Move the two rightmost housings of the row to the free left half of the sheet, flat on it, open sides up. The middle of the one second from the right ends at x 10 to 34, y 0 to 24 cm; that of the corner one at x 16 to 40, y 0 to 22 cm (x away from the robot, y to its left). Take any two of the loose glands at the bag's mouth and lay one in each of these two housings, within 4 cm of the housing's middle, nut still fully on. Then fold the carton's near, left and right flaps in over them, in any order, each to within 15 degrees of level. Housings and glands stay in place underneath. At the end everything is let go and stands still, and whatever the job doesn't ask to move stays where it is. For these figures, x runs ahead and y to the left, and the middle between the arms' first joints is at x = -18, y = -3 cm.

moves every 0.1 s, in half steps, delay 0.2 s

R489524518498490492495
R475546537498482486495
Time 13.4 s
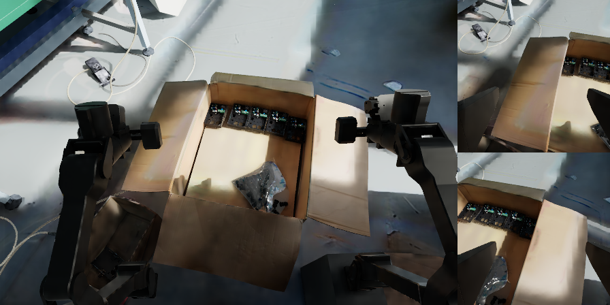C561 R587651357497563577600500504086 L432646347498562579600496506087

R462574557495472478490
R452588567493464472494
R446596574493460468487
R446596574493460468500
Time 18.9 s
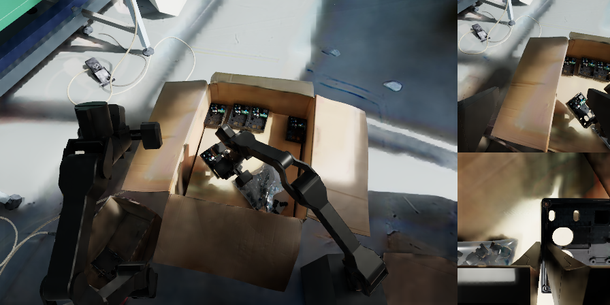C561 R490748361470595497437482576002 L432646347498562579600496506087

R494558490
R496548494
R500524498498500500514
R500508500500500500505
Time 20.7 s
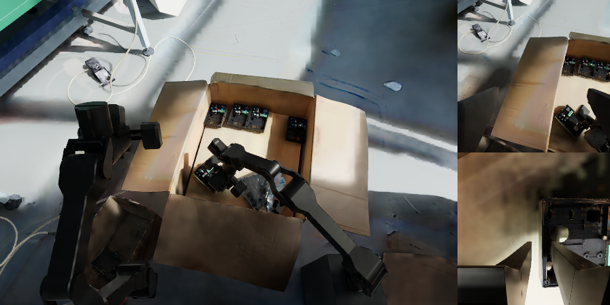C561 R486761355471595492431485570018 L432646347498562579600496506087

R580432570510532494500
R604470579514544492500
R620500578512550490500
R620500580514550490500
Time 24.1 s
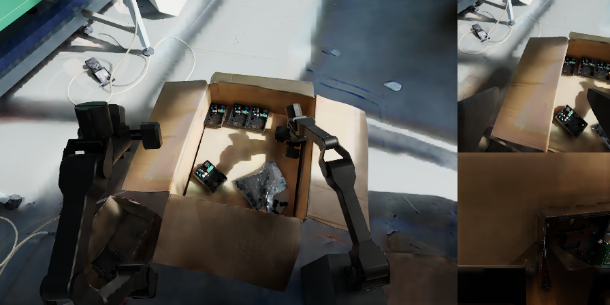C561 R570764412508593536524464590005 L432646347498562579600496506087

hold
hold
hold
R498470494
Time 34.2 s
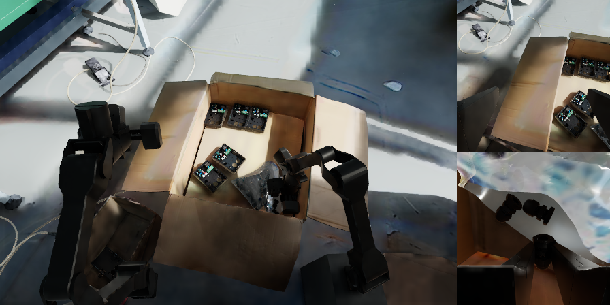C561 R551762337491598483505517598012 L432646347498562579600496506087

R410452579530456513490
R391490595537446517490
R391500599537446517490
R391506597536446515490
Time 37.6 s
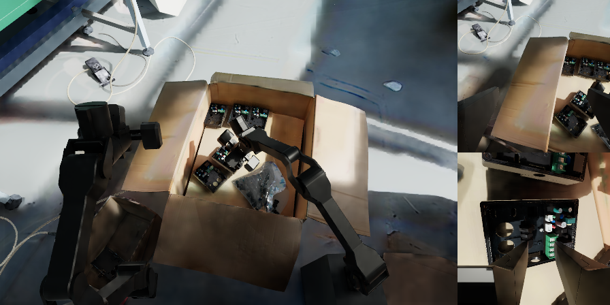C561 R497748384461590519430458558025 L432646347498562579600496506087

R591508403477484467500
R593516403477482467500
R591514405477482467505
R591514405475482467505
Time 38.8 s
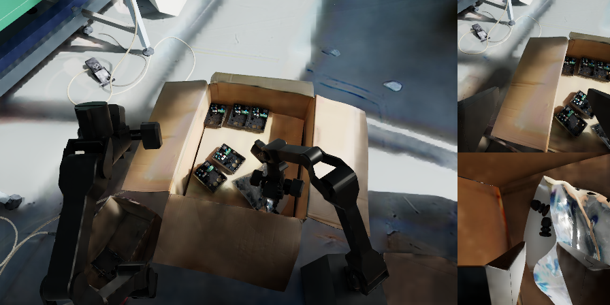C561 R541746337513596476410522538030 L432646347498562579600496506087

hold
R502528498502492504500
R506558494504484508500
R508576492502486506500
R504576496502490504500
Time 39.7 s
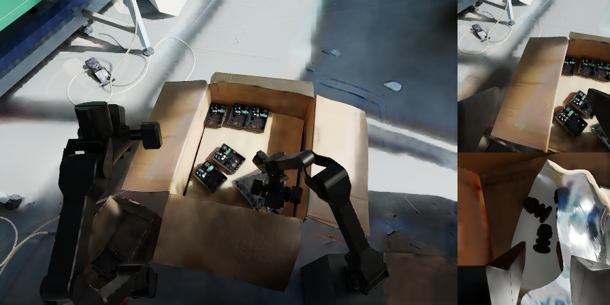C561 R542761335511597479406517531030 L432646347498562579600496506087

R500518502500500500493
R500508500498500500493
R498504500500500500481
R498502500500500500489
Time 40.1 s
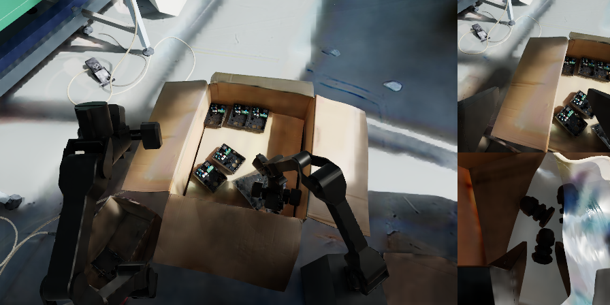C561 R542766335511597479406518530027 L432646347498562579600496506087

R500502498500500500493
R500502498500500500495
R500502500500500500495
R502500498498500500495
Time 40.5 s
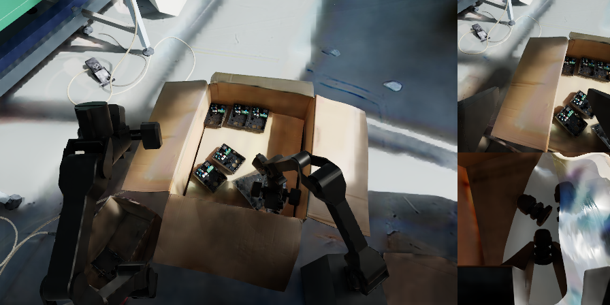C561 R542767336511597479406517531013 L432646347498562579600496506087

R500468496
R500436498
R490398502502502502490
R482378507504504504490
R435412526508514514490
R391452543513522524490
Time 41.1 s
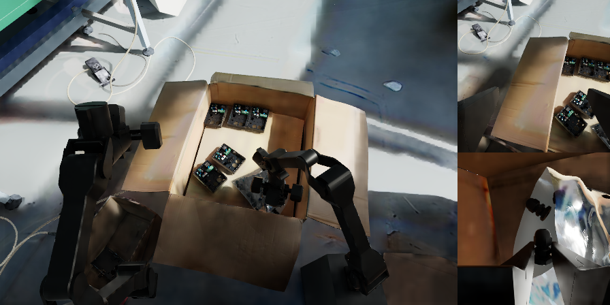C561 R541753336510597479406516531013 L432646347498562579600496506087

R366488554517528530490
R364502554517528532490
R364510554517530532490
R364506554517530530490
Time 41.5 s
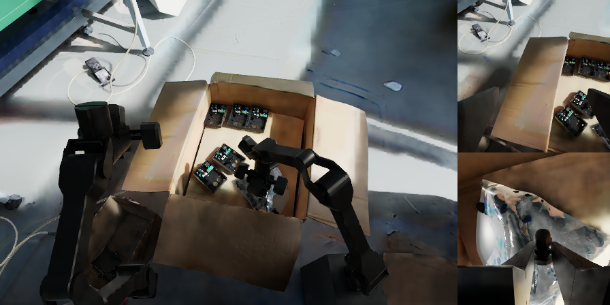C561 R520745345493599488411499546013 L432646347498562579600496506087

R364504556517530530490
R366506556517528530490
R387504545515524526490
R405504539511520522490
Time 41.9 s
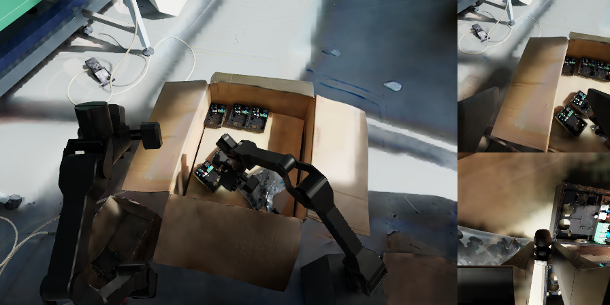C561 R492747356473596504424477561013 L432646347498562579600496506087

R451500521506510512490
R484498508502504504490
hold
R498496502
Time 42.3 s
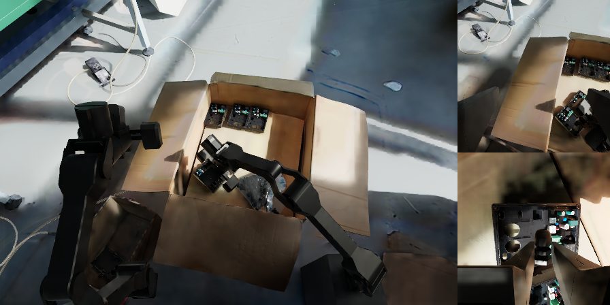C561 R477749363464592513435465567013 L432646347498562579600496506087

R500498502
hold
hold
hold
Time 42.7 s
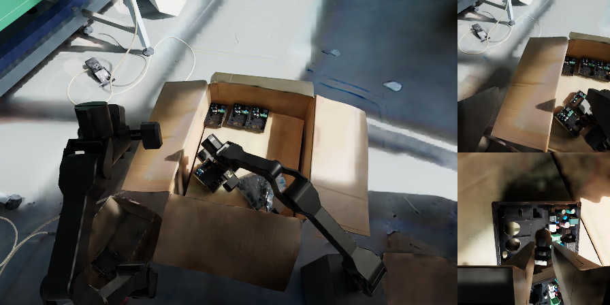C561 R478749363464592513435465568013 L432646347498562579600496506087

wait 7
R494516504502500502490
R490536508504500502490
R492546508
R494544506
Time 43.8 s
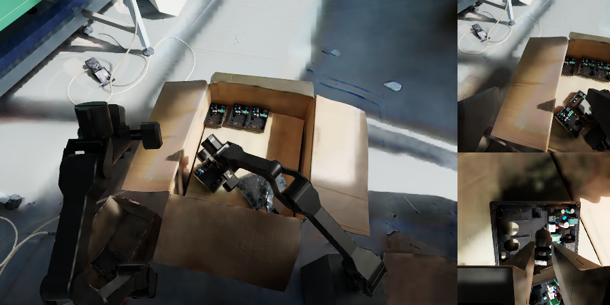C561 R477750364463592514435464567013 L432646347498562579600496506087

R496536504
R498530504
R498516502500500502514
R500506500500500502514
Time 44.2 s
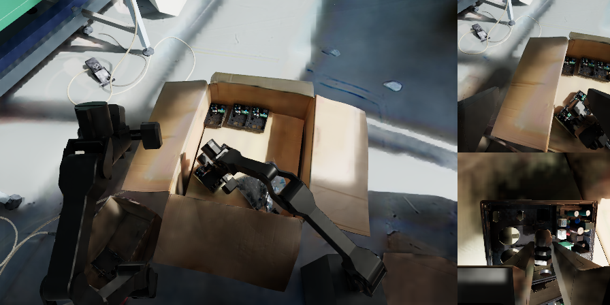C561 R476758364463592515435463567013 L432646347498562579600496506087

R500502498500500500513
hold
hold
hold
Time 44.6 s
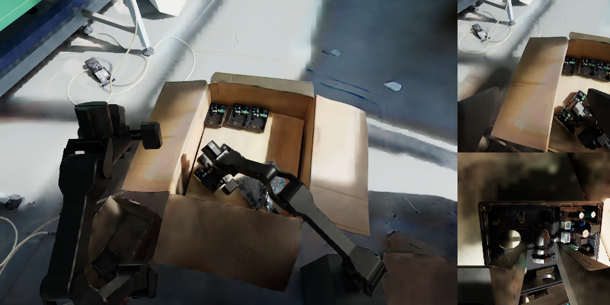C561 R476760364462591515436462567027 L432646347498562579600496506087

hold
R502470500
R502436500
R506398494
R508376490502498498500
R531382463502492490500
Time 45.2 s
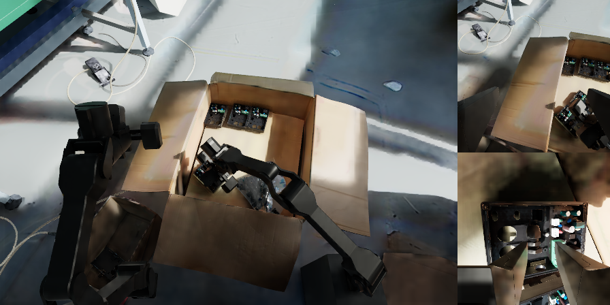C561 R476754364463592515435463567026 L432646347498562579600496506087

R550394442500488484500
R570422420501484480493
R581440408501482476493
R585448399501478474494
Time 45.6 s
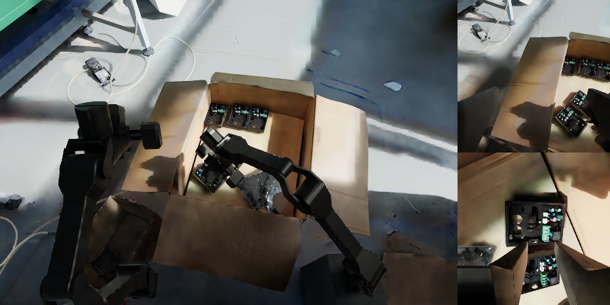C561 R482729357468594514429467562024 L432646347498562579600496506087

R585448401501478474500
R583450401501478474493
R585450401501480474500
R585450401503480474495
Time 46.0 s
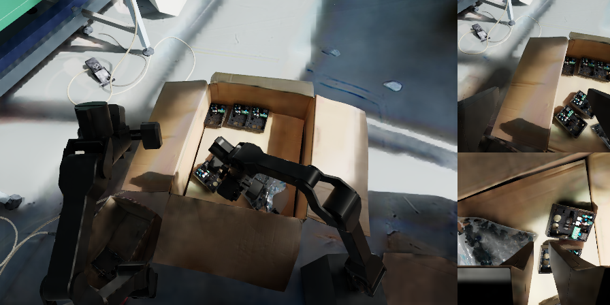C561 R499717337483598510416480551014 L432646347498562579600496506087

R585450403503480474500
R583450401501478474500
R585452401501478474500
R575466392507480474500
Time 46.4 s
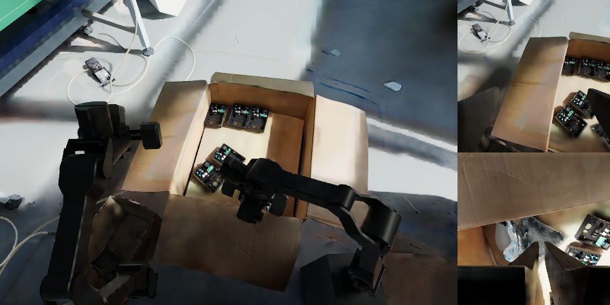C561 R513707320497599510408493539006 L432646347498562579600496506087

R562478382511482474500
R540502375519486475493
R522522371523488475493
R502542374527492479500
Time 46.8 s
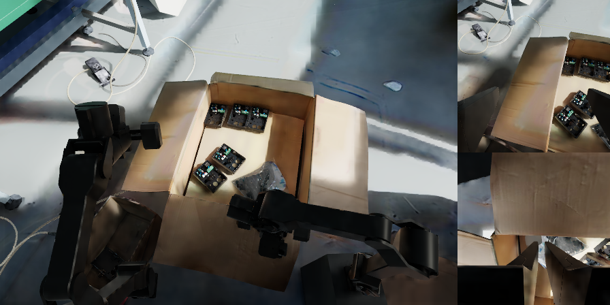C561 R529699296514597517403510524003 L432646347498562579600496506087

R486550378530496483500
R480562383532494483500
R479566387533494481500
R483588408529492473500
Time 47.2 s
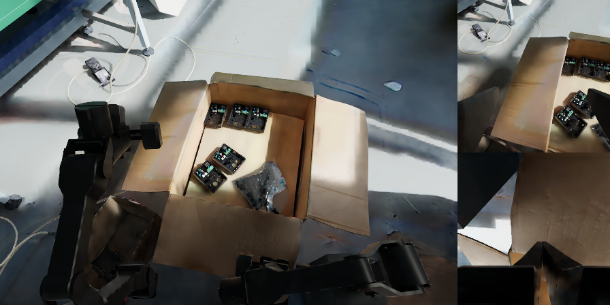C561 R529706274524590535404518520000 L432646347498562579600496506087

R488606428527490465500
R499624468519490457500
R506630492515490456500
R510624516509492452500
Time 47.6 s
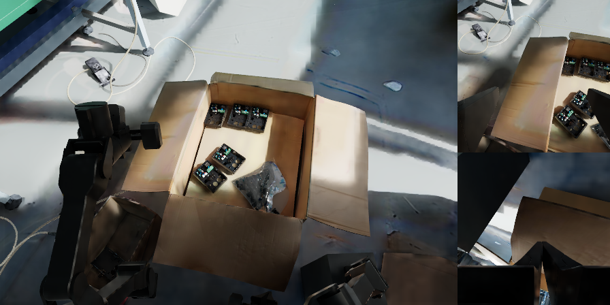C561 R526726256539573557408534519000 L432646347498562579600496506087

R511614526502492450500
R515564544495498460500
R520520555489504468500
R511496536492504484500
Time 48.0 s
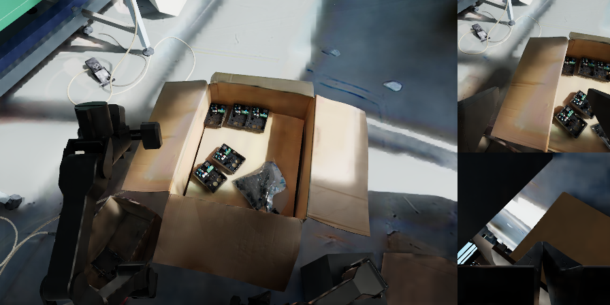C561 R530749259557554562423561517000 L432646347498562579600496506087

R502498512498502494500
R500500500
R500500500500500500500
R504502502
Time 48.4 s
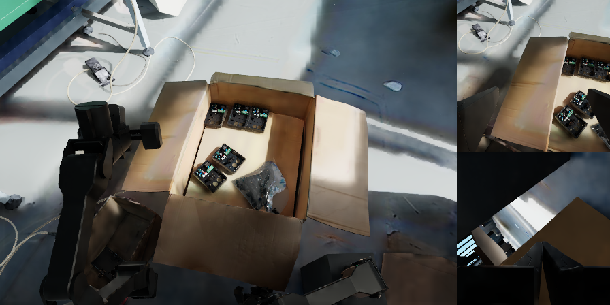C561 R533750264564550558431570515000 L432646347498562579600496506087

hold
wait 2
R496476494502500508500
R492454488502500516500
R488426484503502524500
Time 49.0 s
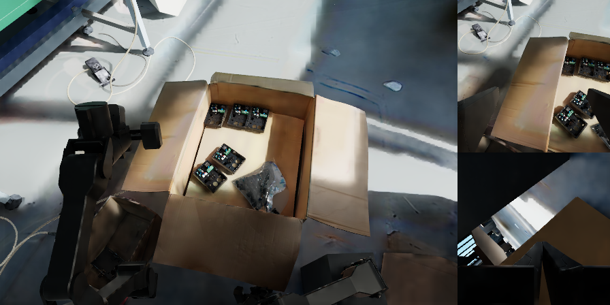C561 R533750264564551558430570516000 L432646347498562579600496506087

R488412484503502526500
R492394498499506532500
R498384510493508536500
R503382524487510538500
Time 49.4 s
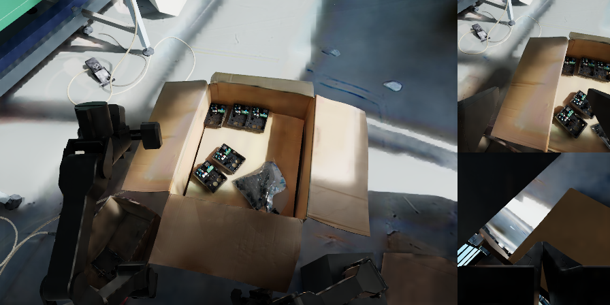C561 R530735261556559558420558518000 L432646347498562579600496506087

R503382532485510540500
R505386546485510540500
R506390556485508538500
R510398568485506534500
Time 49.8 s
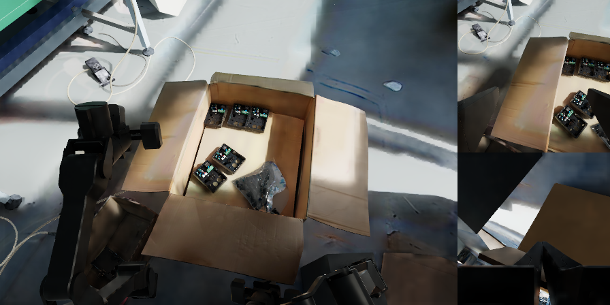C561 R529712265541578548409535520000 L432646347498562579600496506087

R512404576485504534500
R517416588489502528500
R517426596491502522500
R521440603492502514500
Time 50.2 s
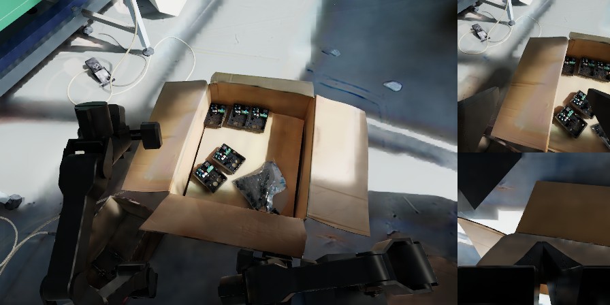C561 R530692279522590538404515522000 L432646347498562579600496506087

R521448609494500510500
R525468615494500502500
R526484617492500498500
R528504617488500494500
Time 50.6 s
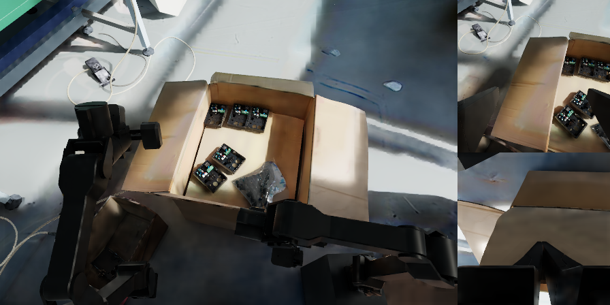C561 R534682296515593532403508523000 L432646347498562579600496506087

R527520615484500492500
R523538611484502494500
R519546605486500496500
R513560594488500498500
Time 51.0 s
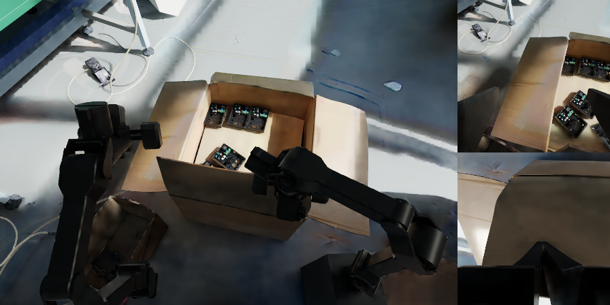C561 R540683322518596521403514522000 L432646347498562579600496506087

R511568584490502500500
R508578566492500502500
R506582552492500504500
R503584536492500504500
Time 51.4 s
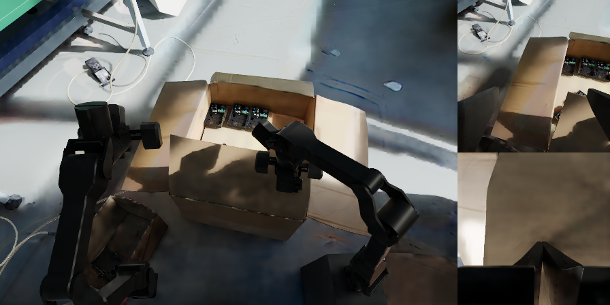C561 R543696339519597512404516522000 L432646347498562579600496506087

R503580526494500506500
R501580520494500506500
R501580518494500506500
R500568514494500504500
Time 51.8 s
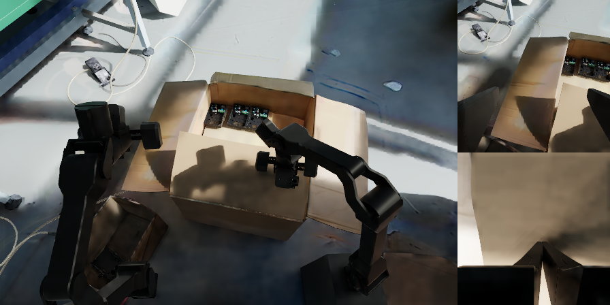C561 R544711345517598508404514522000 L432646347498562579600496506087

R502558512496500504500
R500532508
R498512502
hold
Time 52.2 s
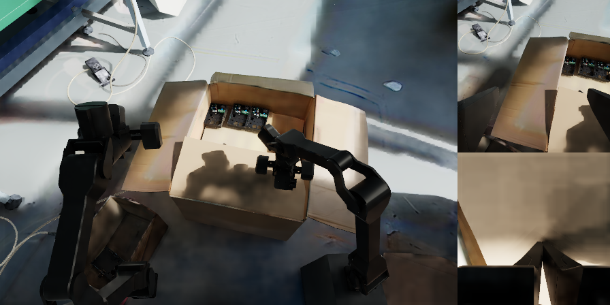C561 R545726348513599504403511522000 L432646347498562579600496506087

hold
hold
hold
hold
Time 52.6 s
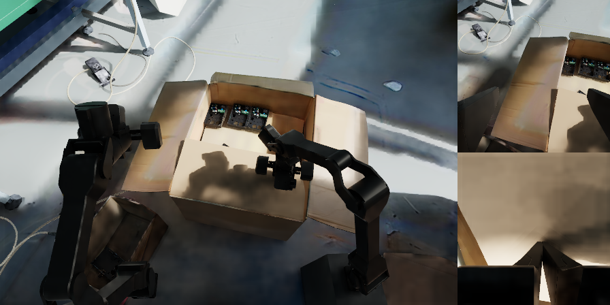C561 R545726348512599504403511522000 L432646347498562579600496506087

R506466496500504500500 L486530490500502506489
R512432492498510502500 L473562483498502510489
R535428481494534506500 L457598473497504518481
R559444466490556510500 L449616468497506520487
R565468462490566510500 L443626464497506522476
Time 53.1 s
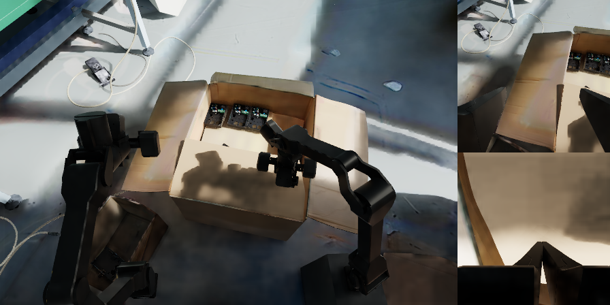C561 R546718348512599503404511527000 L428654345496562578600500505070

R563480460488566510500 L445626464499506522492
R561486462488566510500 L445624464499506522475
R563486464488566510500 L445624464497508522491
R563488464488566512500 L445624464497506522476
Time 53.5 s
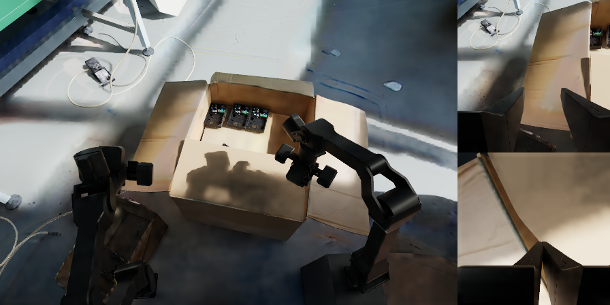C561 R557712342506600494421509561000 L418675338492562578599512501035

R563488464488566512500 L447626466497506522493
R571492464488566514500 L457632473496506516486
R573494462488564516500 L465634481496506510500
R583498461487562520500 L484636492496504504492
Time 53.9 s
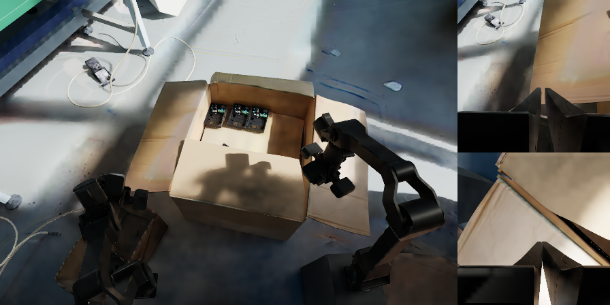C561 R570709335494599487456509589000 L408700331487562578596526496004

R587502459487562522500 L494638504498504500500
R605514457485556528500 L504638512496502494500
R615522457487552534500 L508638516496502492500
R623534460489540540500 L515600542504504490500
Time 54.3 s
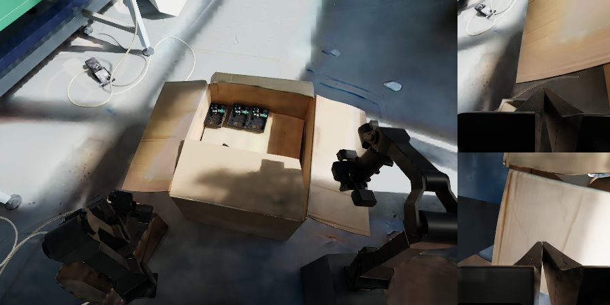C561 R589708327473595485503516599000 L404730329488563576595529491000

R623544462491530544500 L520562563512506490500
R615566471491522546500 L522528571514506490500
R605582475489516548500 L520512565514506492500
R565608482479514543500 L511502538508504496500
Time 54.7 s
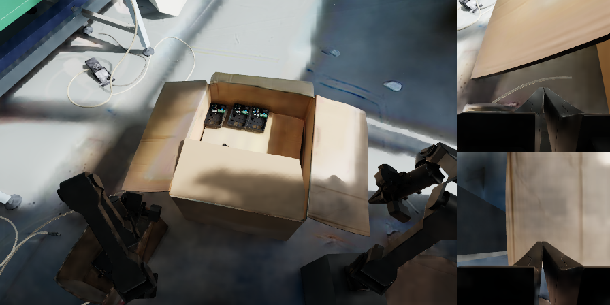C561 R612715319443582490522527594000 L407748338494561579597523489000

R536626487471512539500 L502502512
R496626496461508529500
R472616501459508523500
R452562505460502511500
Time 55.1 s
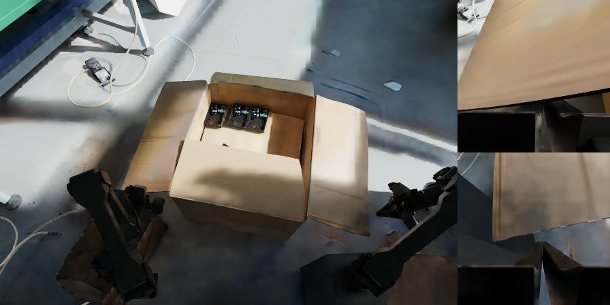C561 R622737315421560485520548586000 L409749344497558582597520489000

R442514508466496503500
R464492505482496499500
R486496500494498498500
hold
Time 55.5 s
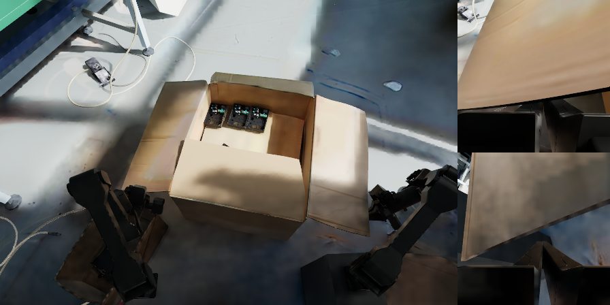C561 R613748314417548471516569570000 L409749344497558582597520489000

hold
hold
hold
R504466502510498496500 L496468500504500506500
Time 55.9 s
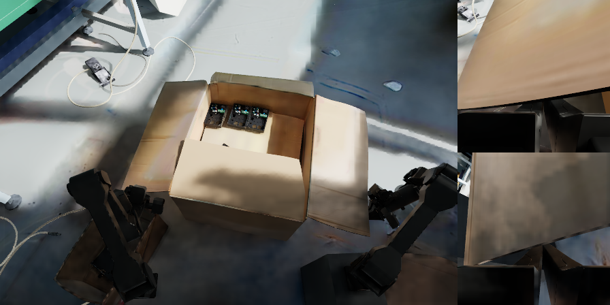C561 R612747314418549471516570570000 L409749344497558582597520489000

R506432500520496491500 L488436500508500510500
R504398502530494485500 L486414500510500512500
R498382502533492481500 L488406502512498510500
R486374506535490475500 L496400500512500508500
R476378509533490471500 L502400500508502506500
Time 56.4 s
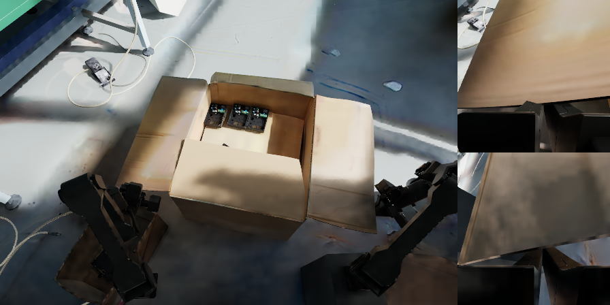C561 R614736315422557476519560578000 L407740344494555584596525490000

R462384513531490469500 L512404498506502500500
R450386513529490469500 L520404495504502496500
R437394518525492471500 L532406493506504492500
R425402520523494473500 L540410491508504490500
